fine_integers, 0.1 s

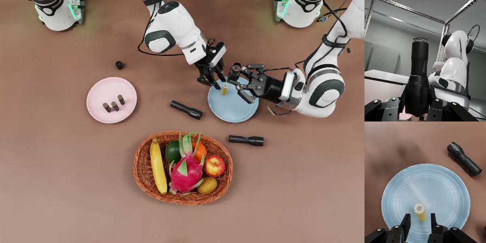R 360 162 72, 37 54 -76, 83 -56 1, 36. L 421 181 244, -22 -93 30, -94 29 20, 38. Camera 856 33 1050, -33 -2 -94, 0 100 -2
35988,16167,7235,-23632,-12554,-8854,3578,42072,18133,24419,9279,-9549,9669,3783

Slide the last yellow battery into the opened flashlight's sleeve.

36401,17059,6117,-23556,-12461,-8885,3618,42075,18123,24421,9279,-9549,9669,0
